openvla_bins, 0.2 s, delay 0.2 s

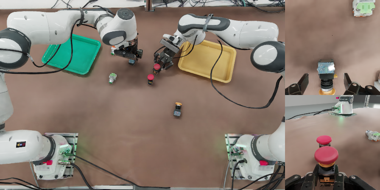R 88 -155 997, -57 80 17, -77 -60 23, 28. L -68 -237 1019, 1 33 95, -96 -27 11, 69. Camera 936, -2 -33 -95

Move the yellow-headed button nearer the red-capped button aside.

128 128 130 128 128 128 0 128 130 131 128 128 128 205
